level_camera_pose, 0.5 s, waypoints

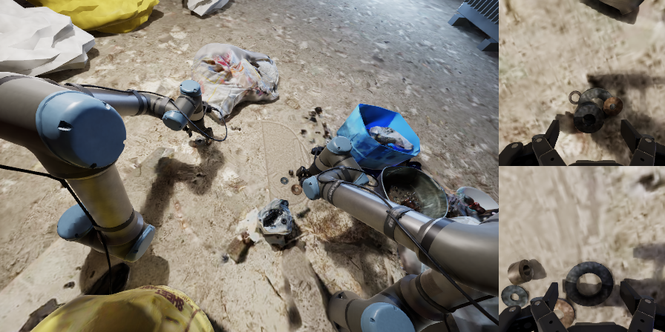R 375 836 391, 0 100 0, 98 0 -21, 87. L -173 814 593, 0 100 0, 96 0 -29, 87. Camera 850, 9 87 48, 99 -10 0
R594709348500600500598500479087 L457703398500600500596500471087

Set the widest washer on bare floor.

R594713348500600500598500479087
